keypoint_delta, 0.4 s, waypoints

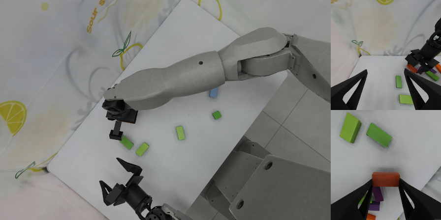R -158 787 27, -4 98 -21, -98 -1 17, 57. L -175 648 -157, -75 35 56, 60 1 80, 89. Camera 839, 0 100 7, 100 0 0

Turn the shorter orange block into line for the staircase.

R505518500436500502529502518 L501502501
